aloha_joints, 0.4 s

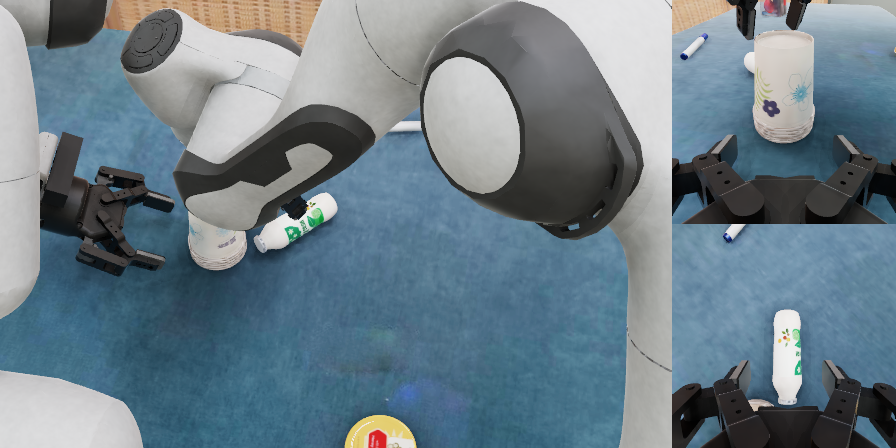R joints 25 31 23 -111 -47 131 75, 468 157 96, 29 -24 -93, -64 -76 0, 64. L joints 3 38 29 -129 -74 96 124, 421 303 32, 18 -87 -45, -98 -20 1, 85. Camera -166 -49 892, 60 13 -79, 21 -98 0
[0.054, 0.665, 0.506, -2.257, -1.286, 1.673, 2.158, 1.00, 0.443, 0.547, 0.398, -1.929, -0.823, 2.289, 1.310, 0.75]

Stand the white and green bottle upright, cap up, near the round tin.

[0.054, 0.665, 0.506, -2.257, -1.286, 1.673, 2.158, 1.00, 0.446, 0.627, 0.350, -1.917, -0.890, 2.355, 1.345, 0.76]
